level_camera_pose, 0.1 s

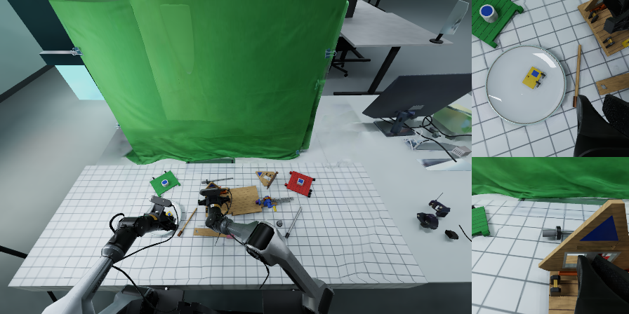R -128 845 500, -16 42 90, 99 2 16, 9. L -279 760 320, 17 87 45, 94 -1 -34, 23. Camera 899, -1 76 65, 100 1 0
R468711375484542590599502516009 L430690330517587545594499466023

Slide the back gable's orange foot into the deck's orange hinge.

R474711376488542590599501513000
